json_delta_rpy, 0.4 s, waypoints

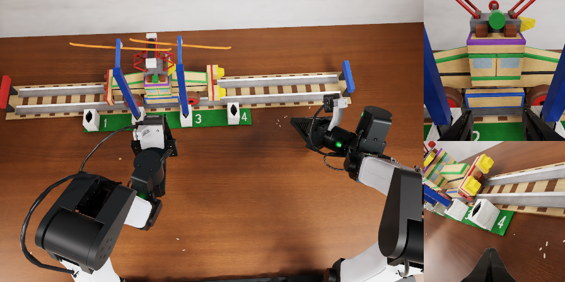R 393 -200 102, 60 73 -32, 44 -64 -62, 0. L 408 145 111, 99 -1 -15, -1 -100 3, 39. Camera 29 22 899, 37 -1 -93, -4 -100 0

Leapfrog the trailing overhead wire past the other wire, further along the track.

{"right": {"position": {"x": 0.0, "y": 0.0, "z": -0.1}, "rotation": {"roll": 0.0, "pitch": 0.1, "yaw": 0.0}}, "left": {"position": {"x": 6.8, "y": 63.7, "z": -25.8}, "rotation": {"roll": 2.9, "pitch": 3.1, "yaw": 1.0}, "grip": 0.43}}
